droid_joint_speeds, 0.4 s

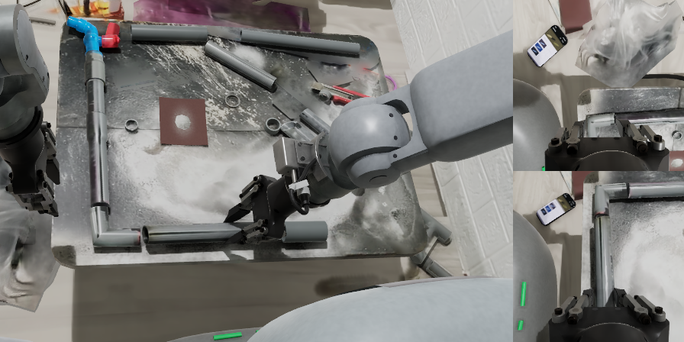R joints 49 70 -113 113 85 -19 -2, 329 26 24, 0 41 -91, 100 0 1, 29. L joints -88 -39 144 -118 128 -17 -39, 343 267 126, 0 -20 -98, 100 0 0, 44. Camera -6 209 841, 46 -25 -85, -12 -97 22

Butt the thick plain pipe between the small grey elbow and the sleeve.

[-0.02, 0.00, -0.01, -0.02, -0.03, 0.02, -0.01, 0.52, 0.00, 0.00, 0.00, 0.00, 0.00, 0.00, 0.00, 0.53]
